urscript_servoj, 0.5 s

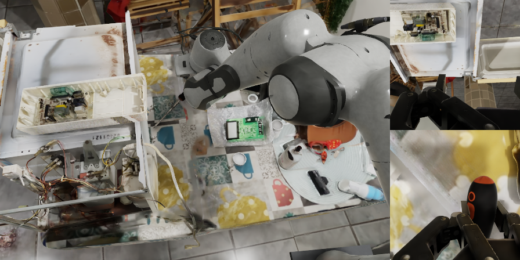R joints 18 69 4 -82 -14 167 -107, 688 -72 36, 26 10 -96, -64 -73 -25, 37. L joints 3 -62 8 -161 2 127 6, 352 402 582, 49 -2 -87, 0 100 -2, 89. Camera 65 10 904, 45 -8 -89, -9 -100 4
servoj([0.3118, 1.2065, 0.0679, -1.4278, -0.2475, 2.9111, -1.8716]) # right
rq_move(150) # right
servoj([0.0467, -1.0885, 0.1390, -2.8026, 0.0435, 2.2204, 0.1035]) # left
rq_move(0) # left

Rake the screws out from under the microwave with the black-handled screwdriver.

servoj([0.3145, 1.2292, 0.0666, -1.3976, -0.2279, 2.8895, -1.8620]) # right
rq_move(255) # right
